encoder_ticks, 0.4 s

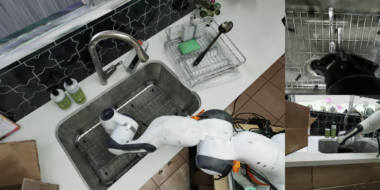R joints -7 57 -6 -76 13 125 25, 685 -122 45, -12 13 -98, 71 71 0, 16. Camera 549 121 1151, 3 -46 -89, -100 -8 1
1965,2694,1980,1185,2194,3467,2337,16

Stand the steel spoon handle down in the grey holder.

1967,2688,1976,1184,2193,3466,2341,16
